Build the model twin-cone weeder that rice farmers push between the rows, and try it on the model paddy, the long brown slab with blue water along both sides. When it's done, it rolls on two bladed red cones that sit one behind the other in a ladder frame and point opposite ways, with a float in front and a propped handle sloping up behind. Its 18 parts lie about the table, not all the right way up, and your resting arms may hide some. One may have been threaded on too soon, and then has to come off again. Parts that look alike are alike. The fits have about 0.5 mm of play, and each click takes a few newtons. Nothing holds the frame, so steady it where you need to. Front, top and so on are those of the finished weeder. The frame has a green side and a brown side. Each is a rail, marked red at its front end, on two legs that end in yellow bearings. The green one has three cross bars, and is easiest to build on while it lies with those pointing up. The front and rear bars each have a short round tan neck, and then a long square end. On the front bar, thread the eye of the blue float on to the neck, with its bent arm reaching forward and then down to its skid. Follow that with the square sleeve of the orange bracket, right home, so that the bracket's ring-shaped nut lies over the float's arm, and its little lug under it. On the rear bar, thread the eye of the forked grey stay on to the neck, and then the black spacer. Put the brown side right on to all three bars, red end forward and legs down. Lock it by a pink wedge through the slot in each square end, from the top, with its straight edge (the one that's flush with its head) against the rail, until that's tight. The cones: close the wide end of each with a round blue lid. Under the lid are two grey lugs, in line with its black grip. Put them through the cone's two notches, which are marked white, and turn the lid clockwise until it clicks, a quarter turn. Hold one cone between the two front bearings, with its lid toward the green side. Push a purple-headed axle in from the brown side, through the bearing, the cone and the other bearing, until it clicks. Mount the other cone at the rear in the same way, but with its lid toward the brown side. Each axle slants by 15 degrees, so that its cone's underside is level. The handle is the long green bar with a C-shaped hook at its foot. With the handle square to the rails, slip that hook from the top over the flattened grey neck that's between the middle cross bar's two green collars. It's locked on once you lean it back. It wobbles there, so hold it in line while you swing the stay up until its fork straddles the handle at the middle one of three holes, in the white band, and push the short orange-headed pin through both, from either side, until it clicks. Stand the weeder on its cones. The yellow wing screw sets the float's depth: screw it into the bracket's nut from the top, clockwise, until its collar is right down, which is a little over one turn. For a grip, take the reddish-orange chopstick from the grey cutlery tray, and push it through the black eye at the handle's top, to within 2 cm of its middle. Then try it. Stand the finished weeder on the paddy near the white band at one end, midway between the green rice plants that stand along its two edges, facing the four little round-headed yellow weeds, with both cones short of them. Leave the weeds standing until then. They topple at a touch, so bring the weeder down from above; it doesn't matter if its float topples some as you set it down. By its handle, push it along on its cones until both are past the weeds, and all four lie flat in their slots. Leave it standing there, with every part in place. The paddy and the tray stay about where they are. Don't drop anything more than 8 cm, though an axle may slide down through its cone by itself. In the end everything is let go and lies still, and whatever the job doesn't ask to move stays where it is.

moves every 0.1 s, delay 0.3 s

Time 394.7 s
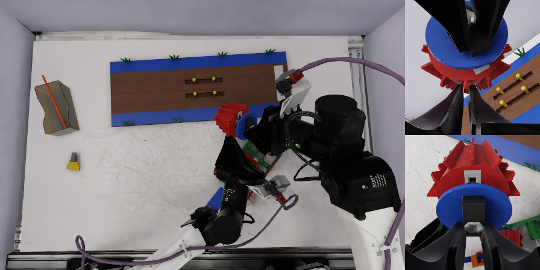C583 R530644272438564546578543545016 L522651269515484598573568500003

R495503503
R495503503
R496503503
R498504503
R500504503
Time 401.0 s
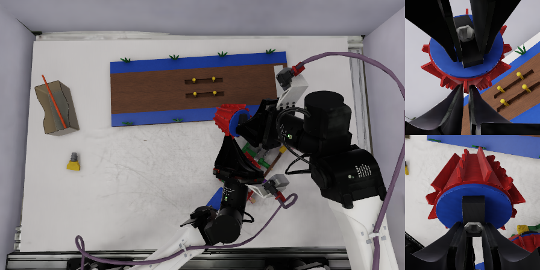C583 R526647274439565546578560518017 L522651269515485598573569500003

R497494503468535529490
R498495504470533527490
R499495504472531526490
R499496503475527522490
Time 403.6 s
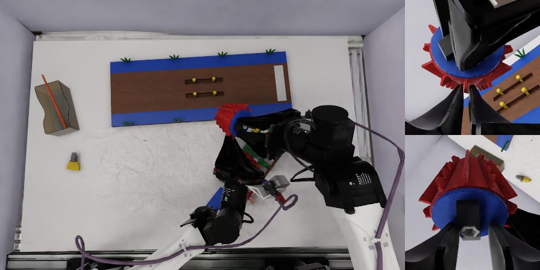C583 R526647273439565546505561421029 L522651269515483597574568500003

R527467469501496500500 L499502500
R533456468505496500500
R532468459519484493500 L494498503496508503498
R529483452531472486500 L488494505492516505498
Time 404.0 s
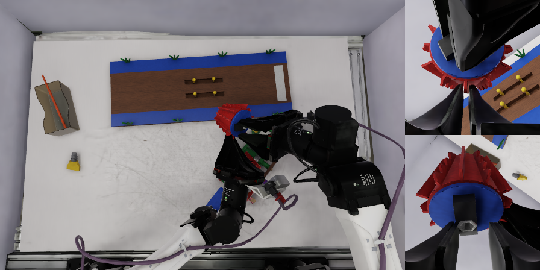C583 R530645271439566543507559419029 L522651269516484597573568500003

R528509448541463479505 L470490501486522505498
R527528448546459474505 L451483497482524501498
R525539452549458473506 L441490486479523497498
R524540458553458472500 L442505476476522496498
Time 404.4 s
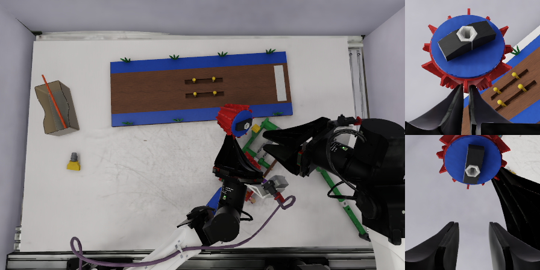C583 R541637260437562548524573437030 L520651270525491596568572489003

R523540463556459472505 L449530466473521498498
R522540466559460471500 L455547460470519500498
R520541471560461471505 L459556456469517499498
R518542474561463470500 L461556452470515498498
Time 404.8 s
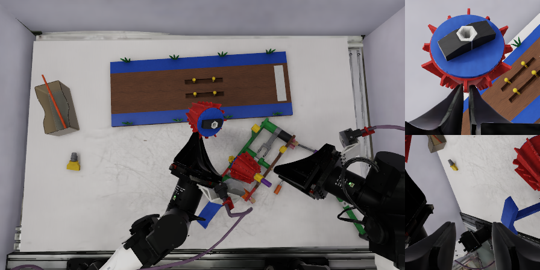C583 R550651246434558548557580483036 L498641266541502591570564467003

R516542479561466469500 L463555450470513496498
R514543482561468469500 L466555448470511496498
R510540488554474472505 L469555446470509495498
R507538493547479476505 L471557445470508495498
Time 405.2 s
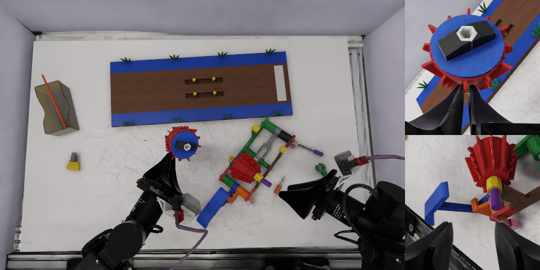C583 R556664237431550552571562535040 L486650255551520583566553447003

R501532502537484481500 L474557446471507494498
R498527509530488485500 L476555448472505494498
R489522511519492492500 L481545459478503495498
R481521508509494498500 L485537468483502496498
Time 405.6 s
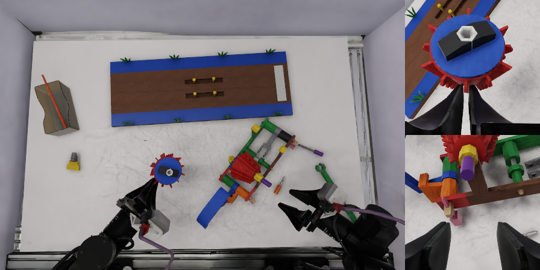C583 R560679231429541557568515572044 L474661239560535572564532430003

R483513505504496501500 L492527481488501498498
R492507505 L496522489491501499498
R500503505501503501500 L499518494493501500498
R500505502499503501500 L500515497495500500498
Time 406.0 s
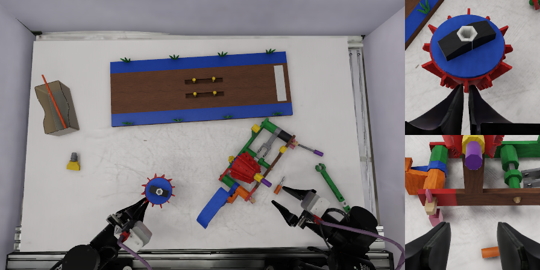C583 R555686232426538556560501580044 L469668229563542565564518426003

R500508499498503502500 L500515498495500500498
R499508498497502502500 L500514498496500500498
R499507497497501502500 L500512499497500500498
R499502499 L500508500
